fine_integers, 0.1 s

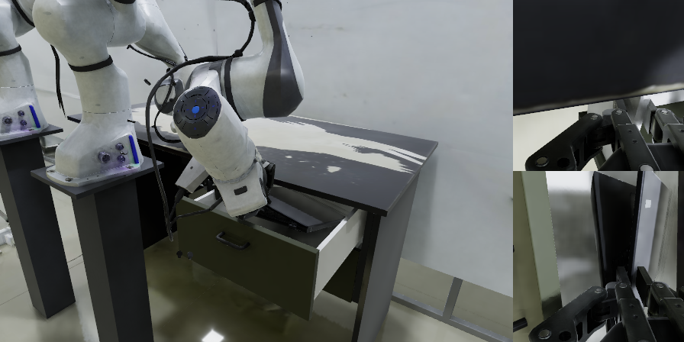R 77 -659 316, 67 13 -73, 74 -7 67, 14. L 113 -490 269, -24 -35 -91, 9 -94 34, 20. Camera -475 -1017 665, 76 52 -39, 57 -82 3
7714,-65946,31632,18498,18147,8517,1404,11275,-49001,26895,27656,659,-3564,2034

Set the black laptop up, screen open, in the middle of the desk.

6556,-66118,32358,18968,17701,8523,441,8288,-49155,26986,27656,722,-3876,0
